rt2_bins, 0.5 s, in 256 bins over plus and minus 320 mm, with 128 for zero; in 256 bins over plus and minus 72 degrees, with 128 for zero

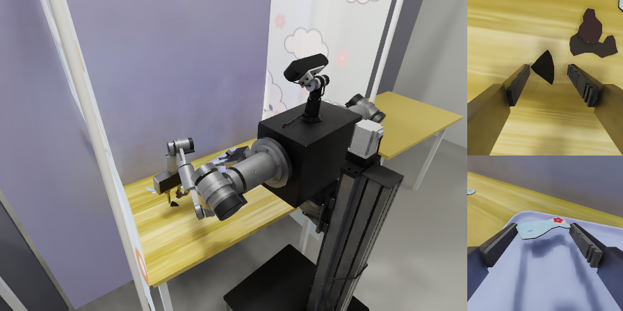R 564 -50 42, 80 39 -47, 43 -90 -1, 62. L 473 279 36, 15 0 -99, 2 -100 0, 44. Camera -445 691 940, 63 -53 -56, -65 -76 0

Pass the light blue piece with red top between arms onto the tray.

0 128 128 128 128 128 128 114 130 132 124 128 128 128 134
